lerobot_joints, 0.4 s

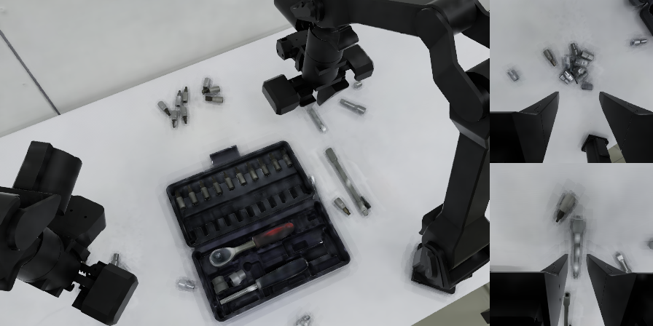R joints -39 111 77 -58 0 5, 341 -276 32, -3 -1 -100, 2 -100 1, 23. L joints 34 82 61 -70 0 15, 190 182 101, -1 1 -100, -76 -65 0, 50. Camera -5 26 703, 39 -18 -90, -43 -90 0
{"right_j1.pos": -39.3, "right_j2.pos": 110.7, "right_j3.pos": 77.1, "right_j4.pos": -58.2, "right_j5.pos": 0.2, "right_j6.pos": 4.6, "right_grip.pos": 27, "left_j1.pos": 33.9, "left_j2.pos": 82.0, "left_j3.pos": 61.3, "left_j4.pos": -70.2, "left_j5.pos": -0.2, "left_j6.pos": 15.4, "left_grip.pos": 58}

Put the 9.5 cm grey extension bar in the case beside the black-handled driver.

{"right_j1.pos": -39.3, "right_j2.pos": 112.3, "right_j3.pos": 75.0, "right_j4.pos": -54.4, "right_j5.pos": 0.2, "right_j6.pos": 4.5, "right_grip.pos": 0, "left_j1.pos": 33.9, "left_j2.pos": 82.0, "left_j3.pos": 61.3, "left_j4.pos": -70.2, "left_j5.pos": -0.2, "left_j6.pos": 15.4, "left_grip.pos": 57}
